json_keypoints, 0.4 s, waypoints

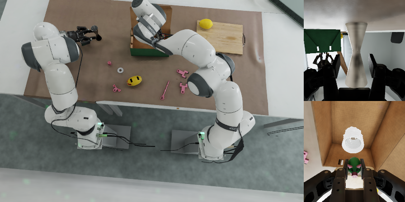R 574 -21 133, 10 -39 -92, 97 24 0, 26. L 595 440 64, 39 -89 -23, 92 40 0, 53. Camera -141 -8 1182, 26 1 -97, 8 -100 1
{"right": {"points": [562.4, 25.3, 243.1, 552.1, -26.5, 132.9, 596.7, -15.4, 133.1]}, "left": {"points": [548.4, 546.8, 91.5, 628.7, 454.4, 63.8, 561.7, 425.2, 63.8]}}

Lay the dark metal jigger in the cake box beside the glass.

{"right": {"points": [562.4, 25.2, 243.6, 564.5, -23.5, 133.4, 584.3, -18.5, 133.5]}, "left": {"points": [558.0, 528.0, 83.7, 639.0, 437.2, 53.0, 571.8, 407.2, 52.8]}}
